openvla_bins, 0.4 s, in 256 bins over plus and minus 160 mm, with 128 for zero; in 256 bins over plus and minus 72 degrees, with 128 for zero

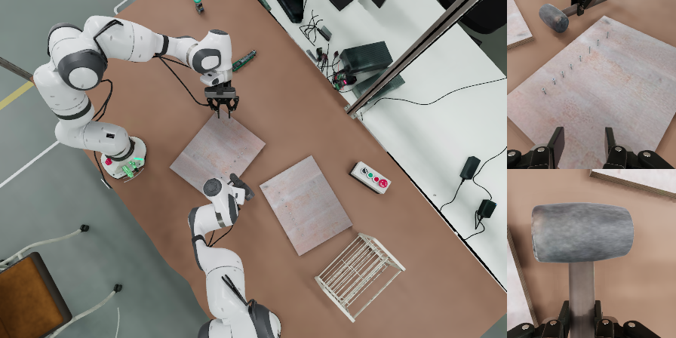R -98 158 1297, 14 26 95, 62 72 -29, 27. L -132 -242 1236, -1 73 69, -100 -1 -1, 44. Camera 1357, 0 -11 -99

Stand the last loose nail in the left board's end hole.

128 135 144 125 132 128 0 128 128 128 128 128 128 127
